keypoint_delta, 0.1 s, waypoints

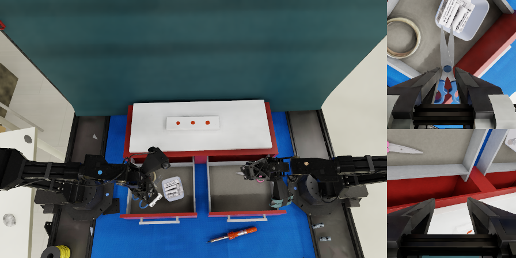R 195 829 212, -46 87 18, -87 -41 -27, 41. L -157 822 144, 19 98 0, 68 -13 -72, 17. Camera 1012, 0 91 41, 100 0 0

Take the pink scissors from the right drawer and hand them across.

R500525504529503513520518492 L496529498457507513475499488
